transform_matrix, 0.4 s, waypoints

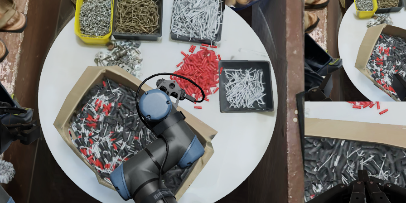R 465 -41 187, 9 -4 -100, -39 -92 1, 1. L 378 300 424, 48 -3 -88, -4 -100 1, 88. Camera 233 -46 1350, 24 3 -97, 11 -99 0
right matrix: 0.918 -0.387 0.089 0.465 -0.384 -0.922 -0.043 -0.041 0.099 0.005 -0.995 0.187; gripper: 0.001
left matrix: 0.877 -0.035 0.479 0.378 -0.024 -0.999 -0.030 0.300 0.479 0.015 -0.877 0.424; gripper: 0.088

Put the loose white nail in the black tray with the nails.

right matrix: 0.918 -0.387 0.091 0.547 -0.385 -0.922 -0.042 -0.130 0.100 0.003 -0.995 0.201; gripper: 0.000
